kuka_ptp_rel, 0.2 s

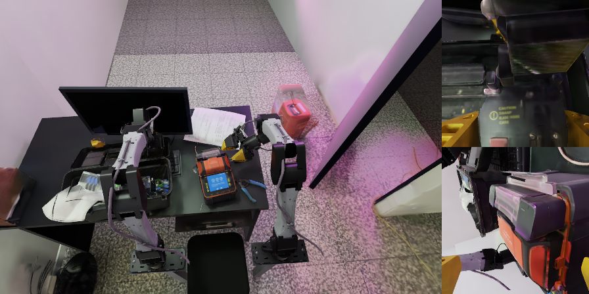R joints 2 124 99 -78 -62 -12, 373 -67 140, -14 88 -45, 3 -45 -89, 94. L joints 4 107 87 -45 -3 -1, 451 272 129, 44 10 -89, 12 -99 -5, 57. Camera -151 -8 973, 56 -2 -83, -6 -100 -1

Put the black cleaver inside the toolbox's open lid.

R: PTP_REL {A1 -0.01, A2 0.22, A3 0.34, A4 -0.28, A5 0.06, A6 -0.21}
L: PTP_REL {A1 0.06, A2 -0.09, A3 -0.23, A4 0.12, A5 0.02, A6 0.04}
L: GRIP(16.9)
